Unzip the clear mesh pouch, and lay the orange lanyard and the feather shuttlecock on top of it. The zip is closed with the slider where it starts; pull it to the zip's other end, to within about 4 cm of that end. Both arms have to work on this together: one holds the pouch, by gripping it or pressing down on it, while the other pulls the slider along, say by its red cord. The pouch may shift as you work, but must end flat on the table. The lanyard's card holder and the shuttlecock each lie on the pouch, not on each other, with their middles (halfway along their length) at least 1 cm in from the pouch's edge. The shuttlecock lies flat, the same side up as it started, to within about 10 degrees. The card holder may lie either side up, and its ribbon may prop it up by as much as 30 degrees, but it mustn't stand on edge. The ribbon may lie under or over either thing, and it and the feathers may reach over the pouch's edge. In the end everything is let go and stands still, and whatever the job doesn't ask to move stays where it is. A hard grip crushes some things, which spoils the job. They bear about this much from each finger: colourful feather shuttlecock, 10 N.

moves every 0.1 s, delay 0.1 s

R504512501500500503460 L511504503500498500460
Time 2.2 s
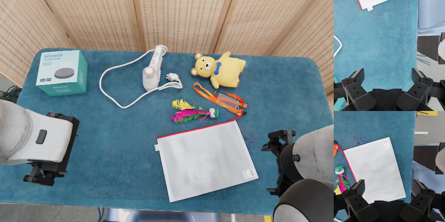C569 R558617258499600499495498400085e552532141 L438616268501600500490500401085e427532150

R508524502500500505460 L521507507500497500460
R516546505501499510460 L543514513500494500460
R521566506500499514460 L561521519499492500460
R525581507500498517460 L576527523499490500460
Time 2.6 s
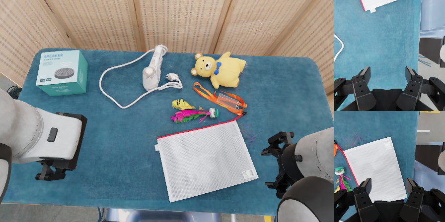C569 R561622259495600500495500400057e553531143 L443618270501600501493501400058e427531153

R527589507500498518460 L583530526498488499469
R527591508500498519460 L585531528498487499478
R526592508499499519467 L585531530497487499487
R522590508499499514477 L585531530497487499500
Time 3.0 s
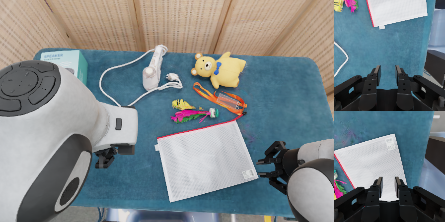C569 R568645260476597501496501400017e558526159 L466625276500600503503503400025e431526166

R519589508499498509487 L586531531497487498500
R514576508498498504500 L587532531497487498500
R511563508498498500500 L586532531497487498500
R509542507498498498500 L585533532497487500500
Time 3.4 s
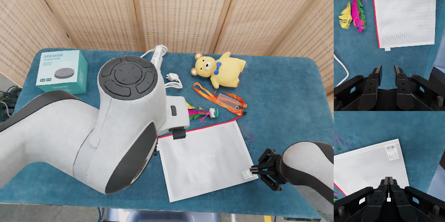C569 R572668261464593502495501400001e563524183 L490633283501600502516502401023e437524185

R507525506499498498500 L585533533498487500500
R505512505 L586534534498487500500
R504505505 L587534534498487500500
R503503504 L587535534498487500500
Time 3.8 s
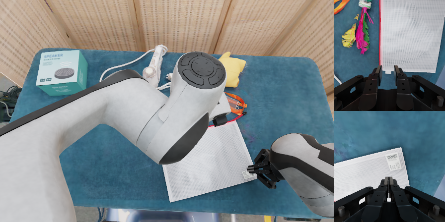C569 R574675262465594500497499400001e561526195 L514640290501600502527502404023e444528206

R502504502 L587535534498487500500
R501504501 L586536534498487501500
R501504500 L584536534498487502500
R501503500 L581541534498487502500
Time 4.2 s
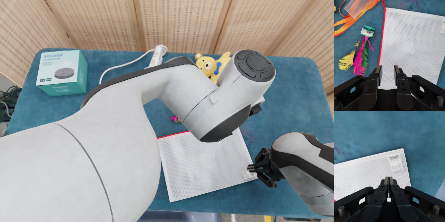C569 R574675263465594501497500400001e561526196 L539649297502600502539501408023e454539225

L579545534498486503500
L571553532499490503500
L564558530499494503500
L549555526500496503500
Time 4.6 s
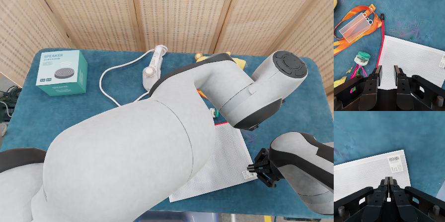C569 R574676263466594500497499400001e561527197 L558658303502600500548499412023e467553236

L537548522500497502500
L522532517500498502500
L511517513
L504506510501499503500
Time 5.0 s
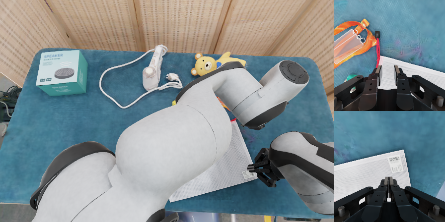C569 R574676263466594500497499400001e561527197 L571673308502600499550498413023e478571242

L501500507501500503500
L500500505501500503500
L499501503501500503500
L500504502
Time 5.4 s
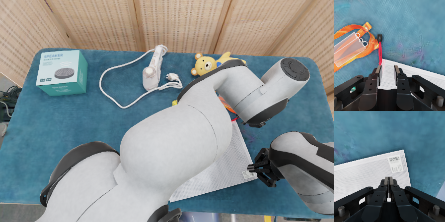C569 R574676263466594500497499400001e561527197 L572673310502600499551498414023e479574242

L500504501
L500504500
hold
hold
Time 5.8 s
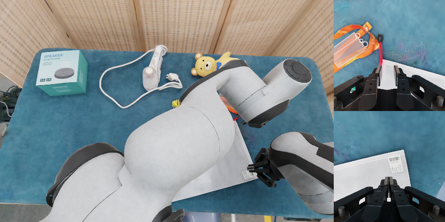C569 R574676263466594500497499400001e561527197 L572674310500600500550500414023e480575242

L499498501
L499498500
L499498500
hold
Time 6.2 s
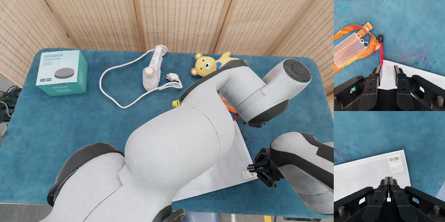C569 R574676263466594500497499400001e561527197 L572674310500600500551500414023e480576242

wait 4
R502509499
R505518498
R505523497
R506527497
R506525498498499498499
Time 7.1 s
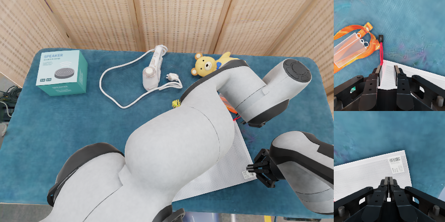C569 R574678262464593502496501400001e561527199 L572674310500600500551500414023e480576242

R505521501498498498499
R503518503
R502516505
R502516504
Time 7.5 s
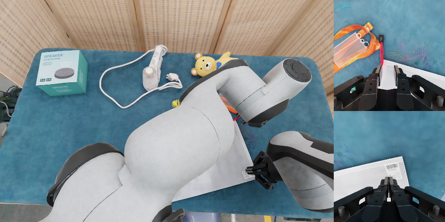C569 R575682261464593501496500400001e560529204 L572674310500600500551500414023e480576242

R502516504
R503516503 L500501498
R503516503 L500501498
R503513503 L500501498
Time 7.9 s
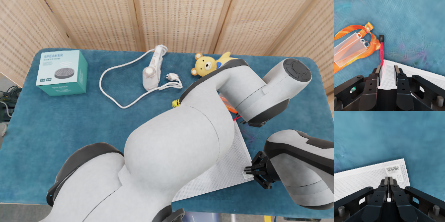C569 R575685261465594501497500400001e560530207 L572674311500600500551500414023e480575242

R503511503
R503510503
R503510503
R502510497
R502510491
R501510485
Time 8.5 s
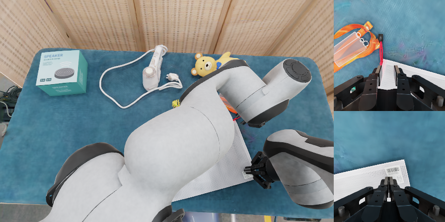C569 R575685262464593502497500400001e560530208 L572674310500600500551500414023e480575242

R500510479
R500510474
R499510468
R499510469497499499499
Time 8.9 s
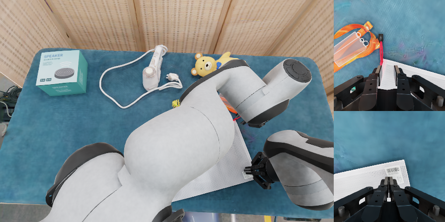C569 R575686261465594503497502400001e560530207 L572674310499600500551500414023e480575242

R499510471497499499499
R499510474496499499499
R499510477496499499499
R499510479496499499499
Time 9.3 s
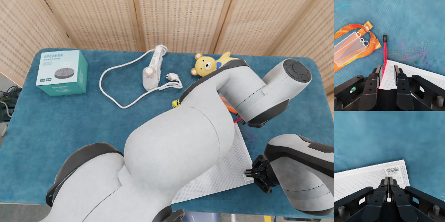C569 R575685259465594503497502400001e560529206 L572674310499600500551500414023e480575242

R499510479496499499499
R499510479497499499499
R499510480497499499499
R499510480497499500499
R499510480496499500499
R499510480496499500499
R499510480496499500499
R499510480496499500499
R499510480496499500499
R499510480496499500499
R500500500500500500499
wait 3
R500503500 L501509504
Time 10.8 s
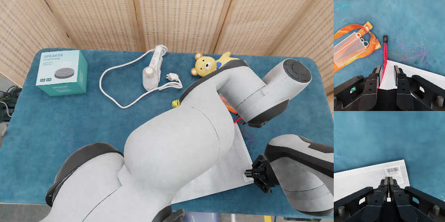C569 R575685259465594504496502400001e560529206 L572674310500600500551500414023e480575242

R500505500 L501519509
R500508500 L502527511
R500510500 L503534512
R500510499 L504531512
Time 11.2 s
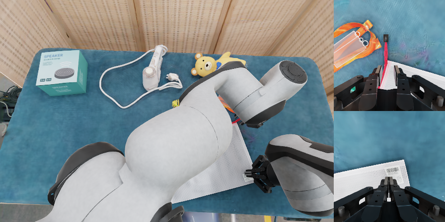C569 R575685259465593505496503400001e560529206 L571677310500600499551499414023e480577243

R500510499 L505525511
R500510498 L506517510
R500510498 L505511510502502500500
R500510498 L505508510502502500500
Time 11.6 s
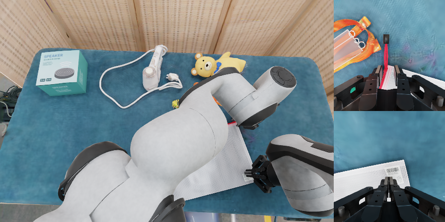C569 R575686259464593505495504400001e561529206 L571684311500600498552498415023e481581244

R500510498 L505508509502502501500
R500510498 L504510509502503501500
R500510498 L504511509502503501500
R500510498 L504510508503503501500
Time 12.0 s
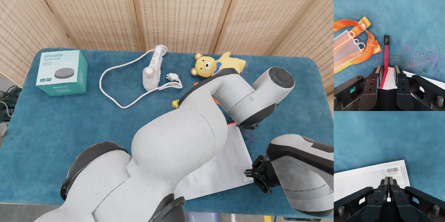C569 R575686259464593505495504400001e561529206 L571686311501600498552498415023e481582245

R500510498 L505507508503503501500
R500510498 L505507508503503501500
R500510498 L504507508503503501500
R500510498 L505507508503503501500
R500510498 L505507508503503501500
R500510498 L504507508503502501500
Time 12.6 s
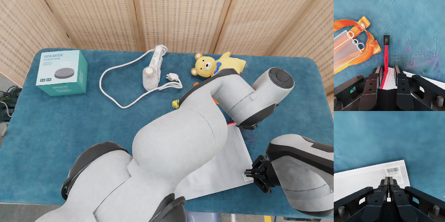C569 R575686259464593506495504400001e561529206 L572686311500600498551498414023e481583245

R500510498 L503507508
R500510497 L502507507
R500510497 L501507507
R500510497 L501507507
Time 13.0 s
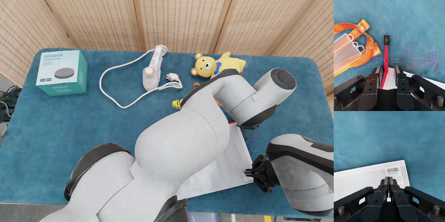C569 R575686259464593506495504400001e560529206 L572686312500600499551499414023e482583244

R500510497 L501507506
R500510497 L501507506
R500510497 L500507506
R500510497 L500507506
R500510497 L500507506
R500510497 L500507506
R500510497 L500507506
R500510496 L500507506
R500510496 L500507506
R500510496 L500507506
R500510496 L499507505
R500510496 L499507505
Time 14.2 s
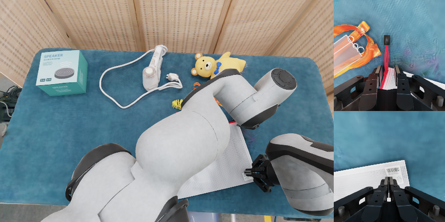C569 R575686260465593506495504400001e560529206 L573686312500600500550499414023e482584244

R500510496 L499507505
R500513496 L499500505
R500515496 L499494505
R500515496 L506495508500501501500
R500515496497498499499 L514496511500503501500
R500515496497498499499 L513497509
R500515496497498499499 L510499506
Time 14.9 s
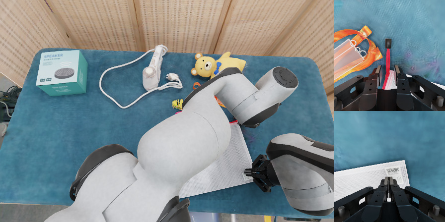C569 R575686260464593507495505400001e561530206 L574686314501600500549500413023e483586244

R500515496497498499499 L505498503
R500514496497498499499 L501496503
R500514496497499499499 L499494502
R500514496497499499499 L498494501
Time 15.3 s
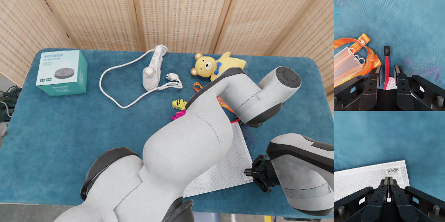C569 R575686260464593507495505400001e561530206 L577687315501600500548500413023e485591244

R500514496497499499499 L498495500
R500514496497498499499 L499496500
R500514496497498499499 L499498499
R500514495497498499499
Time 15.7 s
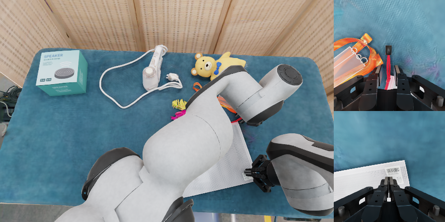C569 R575686260464593507495505400001e561530206 L576686315500600500548500412023e485592243

R500514495496498499499
R500514496496498499499
R500514496496498499499
R500514496496498499499
R500514495496498499499
R500514495496498499499 L500500499500500499477
R500514495496498499499 L500500499500500499477
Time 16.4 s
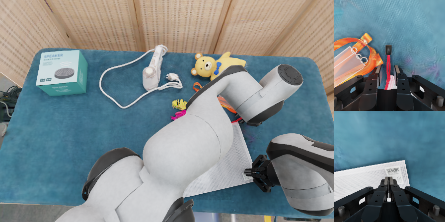C569 R575686260464593507495505400001e561530206 L576686315499600500548500412021e485592243

R500514496496498499499 L500500499500500499481
R500514495496498499499 L500500499500500499490
R500514495496498499499 L500500500500499499494
R500514495496498499499 L500500500500499499494
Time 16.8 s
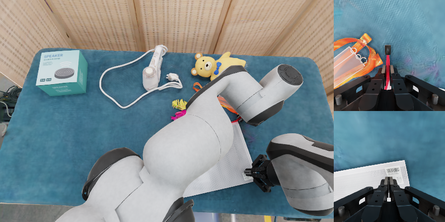C569 R575686260464593507495505400001e561530206 L576686315499600500548500412006e485592243

R500514495496498499499 L500500500500499499494
R500514495496498499499
R500514495496498499499
R500514495496498499499
R500514495496498499499
R500514495496498499499
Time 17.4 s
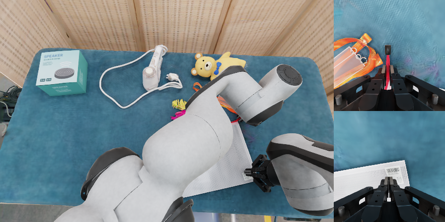C569 R575686260464593507495505400001e561530206 L576686315500600500548500412006e485591243

R500514495496498499499
R500514495496498499499
R500514495496498499499
R500514495496498499499 L491498498
R500514495496498499499 L482497496
R500514495496498499499 L469497493
